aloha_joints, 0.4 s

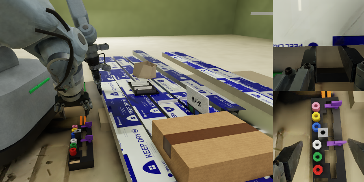R joints -28 28 -61 107 9 -9 -33, 185 -108 138, -13 54 -83, 97 23 0, 64. L joints 55 -22 41 -110 -106 5 -47, 196 308 70, 15 4 -99, 26 -97 0, 30. Camera 379 -722 448, 1 94 -34, 100 -1 0
[0.963, -0.387, 0.718, -1.913, -1.846, 0.095, -0.818, 0.29, -0.497, 0.485, -1.060, 1.872, 0.157, -0.155, -0.575, 0.63]

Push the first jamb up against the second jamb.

[0.949, -0.391, 0.708, -1.901, -1.847, 0.101, -0.814, 0.29, -0.497, 0.485, -1.060, 1.872, 0.157, -0.155, -0.575, 0.62]
